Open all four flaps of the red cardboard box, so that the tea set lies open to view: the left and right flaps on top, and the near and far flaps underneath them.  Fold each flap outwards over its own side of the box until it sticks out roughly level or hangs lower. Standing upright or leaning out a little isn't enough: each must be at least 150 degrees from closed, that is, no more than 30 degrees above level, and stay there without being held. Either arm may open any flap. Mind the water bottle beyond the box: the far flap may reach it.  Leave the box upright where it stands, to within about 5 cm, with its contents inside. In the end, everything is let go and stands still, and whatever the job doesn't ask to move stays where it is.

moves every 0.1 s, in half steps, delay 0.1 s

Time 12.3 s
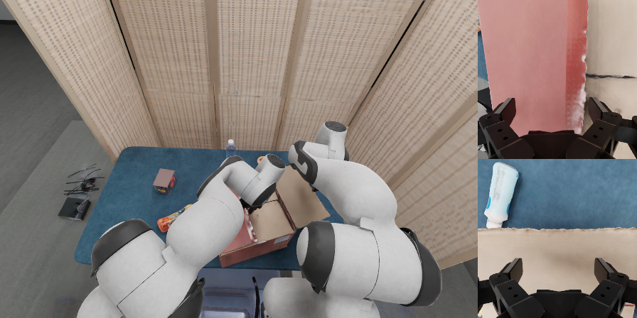C552 R577710384499600500531500405085e552604276 L501722352467594490590535528085e459611270

hold
L498514504
L497528507
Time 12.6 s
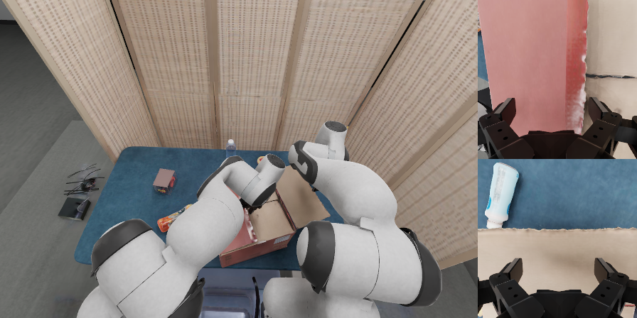C552 R577710384500600500531500405085e552604276 L501722352467594490590535528085e459611270

L497538507
L497542507
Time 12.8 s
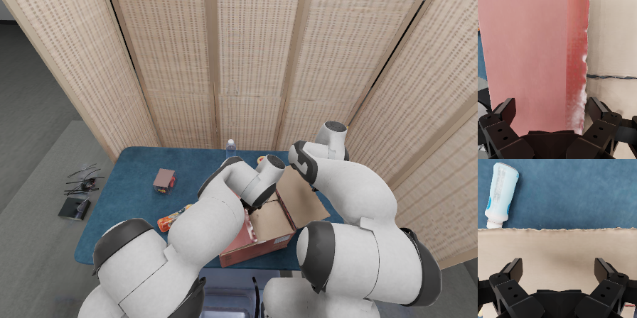C552 R577710384500600500531500405085e552604276 L501723352466594489589535528085e459611270

L493538506
L488536502
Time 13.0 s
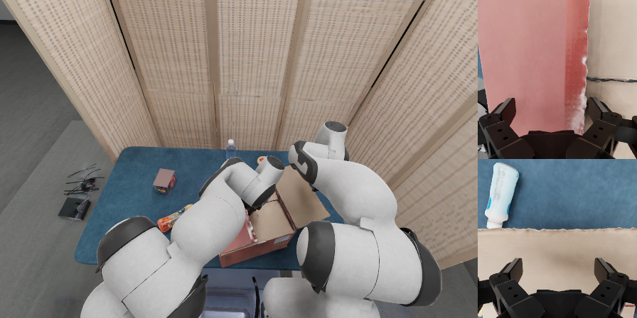C552 R577710384500600500531500405085e552604276 L500725352466593488589536528085e460612271

L481528498
L476522496
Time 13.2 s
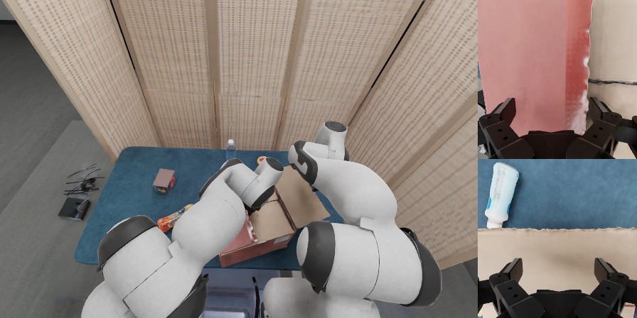C552 R577710384500600500531500405085e552604276 L500726352466593488589536528085e460612272

L472514494
L466508492
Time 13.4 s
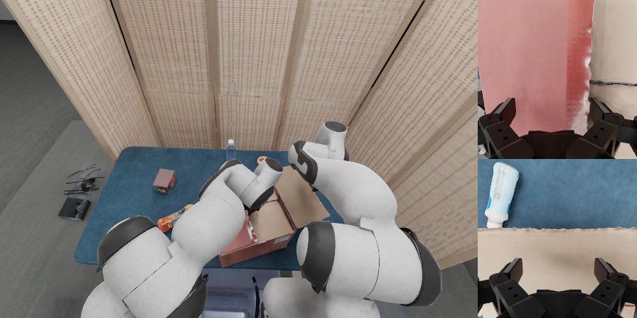C552 R577710384499600500531500405085e552604276 L499727352466593489589536528085e460612272

L470504494
L478502495
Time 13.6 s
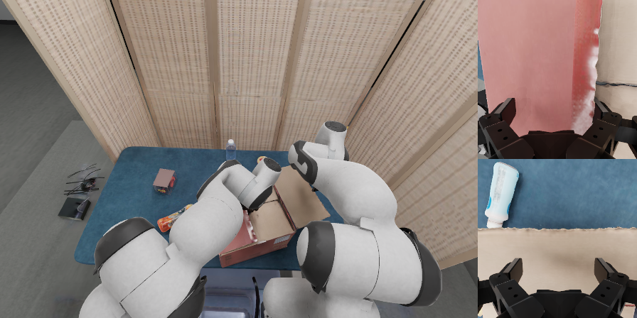C552 R577710384499600500531500405085e552604276 L497726351466593489589536529085e459611270

L489494500
L490488498
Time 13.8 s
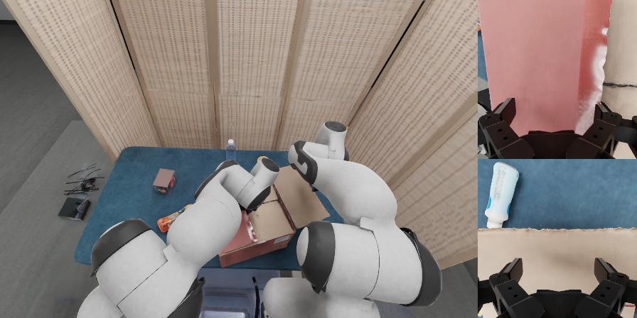C552 R577710384499600500531500405085e552604276 L496726351466593489589536529085e459611270

L492472499499504502500
L492460499498504506500
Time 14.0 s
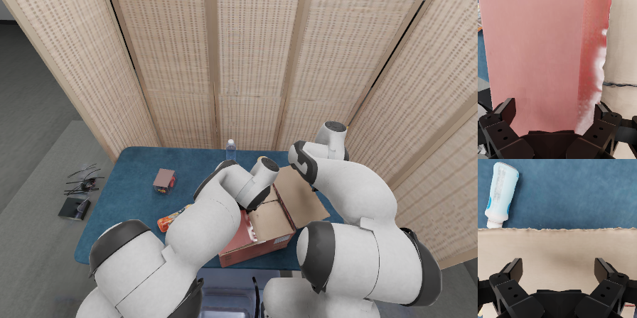C552 R577710384499600500531500405085e552604276 L496725351467594489589535529085e458611269

L490444498496504509500
L488432497497504512500
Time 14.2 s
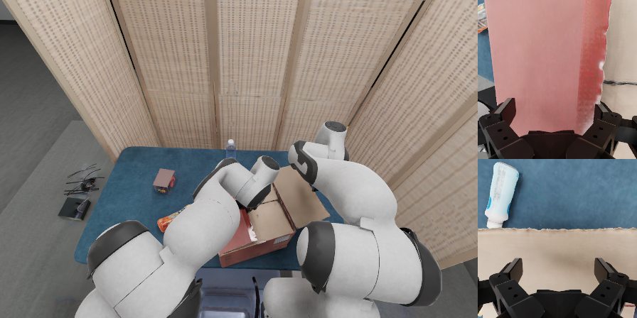C552 R577710384499600500531500405085e552604276 L496724351466593489589536529085e458611269

L465410490499504506500
L444394485503504499500
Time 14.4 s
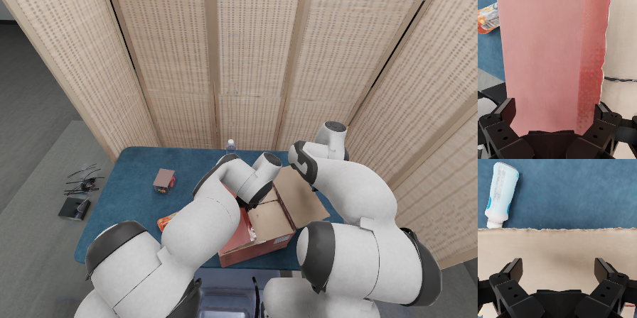C552 R577710384499600500531500405085e552604276 L495718351463592486587539529085e457610268

L415392475505506493500
L394398468508506491500
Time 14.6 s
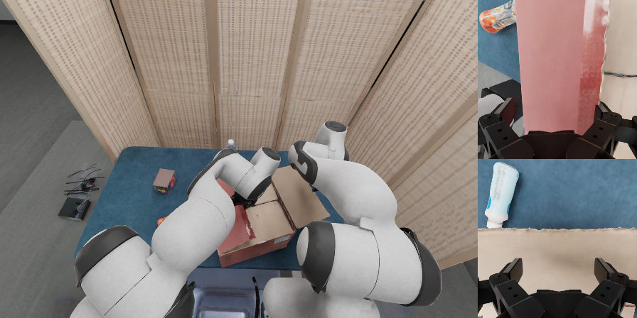C552 R577710384499600500531500405085e552604276 L492711350464592485587539529085e454610265

L380418460512506488500
L380434451513504486500
